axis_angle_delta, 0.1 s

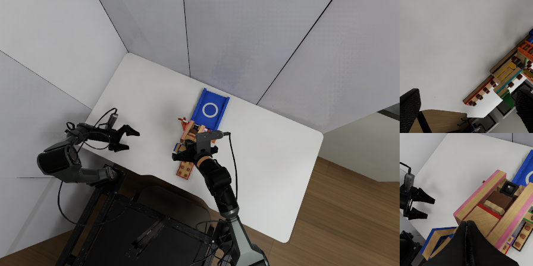R 266 6 358, 37 64 -67, 57 -73 -39, 0. L 200 292 97, 26 -65 -71, 74 -34 58, 98. Camera 153 -96 1151, 20 10 -97, 42 -91 0

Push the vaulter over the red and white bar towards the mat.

right position: -3.5 -0.1 -2.5; rotation: -0.04 0.77 -0.64 5.5
left gripper: 9.9
